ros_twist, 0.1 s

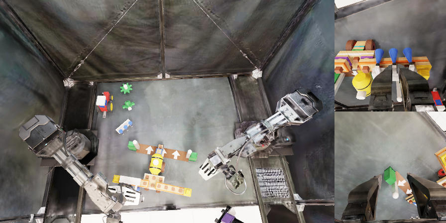R -152 -174 176, 0 0 -100, -62 79 0, 47. L -217 180 135, 25 -6 -97, 20 98 0, 7. Camera -276 10 1033, 42 -2 -91, -5 -100 0

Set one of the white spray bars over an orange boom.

right_twist: {linear: {x: 0.000, y: 0.000, z: 0.000}, angular: {x: 0.00, y: 0.00, z: 0.00}}
right_gripper: {position: 0.048}
left_twist: {linear: {x: 0.000, y: -0.008, z: -0.010}, angular: {x: 0.00, y: 0.00, z: 0.00}}
left_gripper: {position: 0.000}
